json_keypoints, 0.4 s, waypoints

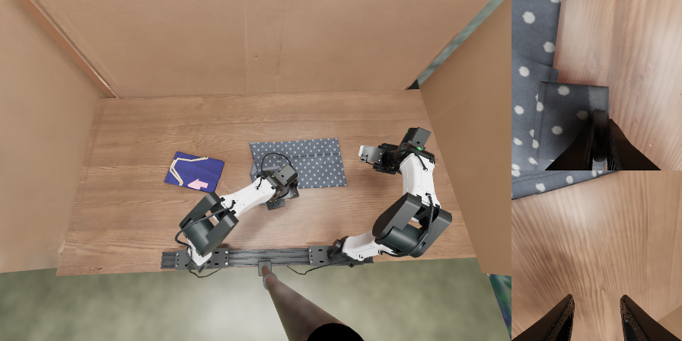R 353 -437 120, 39 -8 -92, 89 -22 40, 39. L 217 -34 37, -1 -16 -99, -97 -22 4, 12. Camera 29 39 930, 33 0 -94, -2 -100 -1
{"right": {"points": [305.7, -427.4, 230.3, 326.2, -430.1, 108.4, 379.0, -443.0, 132.0]}, "left": {"points": [217.6, -14.9, 155.7, 201.5, -37.9, 37.9, 232.3, -30.8, 36.6]}}

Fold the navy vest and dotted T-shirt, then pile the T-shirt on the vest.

{"right": {"points": [305.7, -427.3, 230.3, 325.7, -429.9, 108.2, 379.5, -443.0, 132.2]}, "left": {"points": [264.2, -20.0, 234.9, 257.5, -50.1, 118.5, 277.3, -47.4, 118.4]}}
